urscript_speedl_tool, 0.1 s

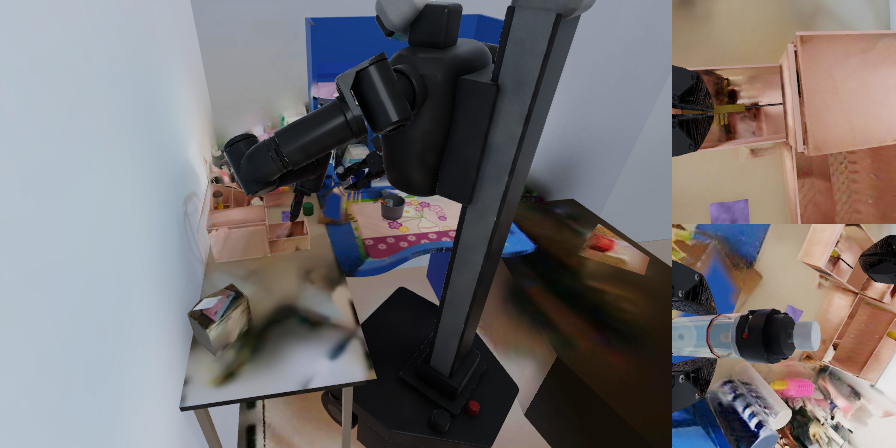R 34 676 1206, -81 58 3, -30 -47 83, 38. L -144 696 1005, -31 95 -3, -8 0 100, 0. Camera 795, 0 58 81, 100 0 0

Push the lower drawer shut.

speedl(in_tool([0.000, 0.000, 0.000, 0.00, 0.00, 0.00]), a=5) # right
rq_move(255) # right
speedl(in_tool([-0.041, 0.025, -0.030, -0.21, 0.45, 1.21]), a=5) # left
rq_move(255) # left
